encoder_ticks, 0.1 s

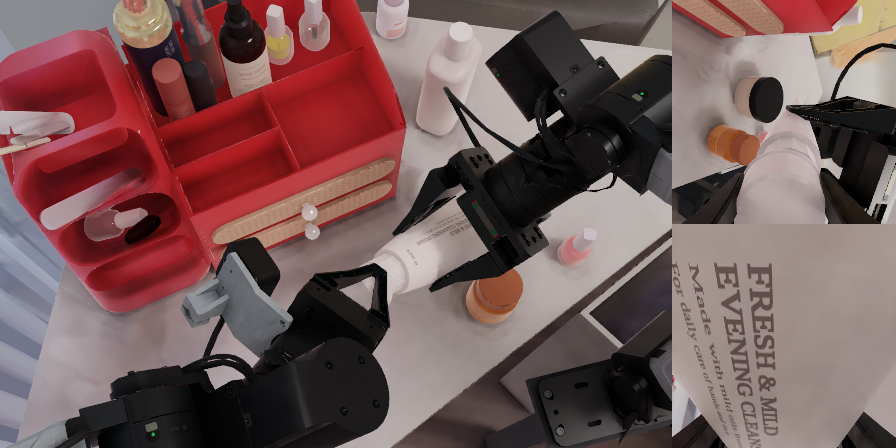R joints 24 68 54 -61 -50 99, 149 -103 182, -16 76 -63, -94 -31 -14, 55. L joints -85 72 58 -27 -32 -110, 117 -36 219, 58 -59 -56, 32 -47 83, 37. Camera -39 24 829, 34 -8 -94, -23 -97 0
2320,2823,2666,1350,1483,3171,55,1076,2869,2705,1741,1678,801,37

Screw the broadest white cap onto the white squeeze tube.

2320,2823,2666,1350,1477,3170,14,1081,2878,2710,1747,1678,788,0
